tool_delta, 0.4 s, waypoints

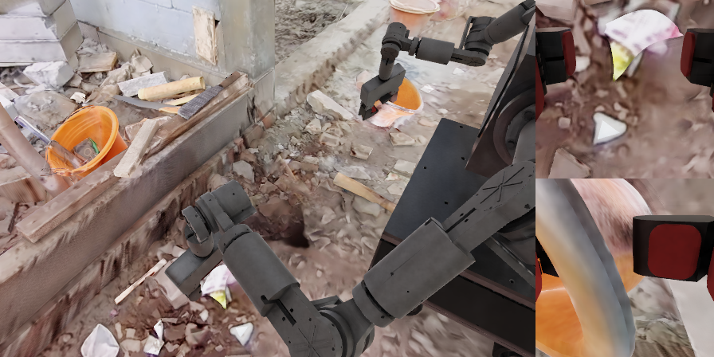R 514 981 1432, 18 87 45, -85 37 -38, 0. L -141 928 549, -6 94 34, 72 -20 67, 106. Camera 1058, 1 70 71, 100 -2 0

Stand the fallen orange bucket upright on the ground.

R502501503500501501500 L500500500
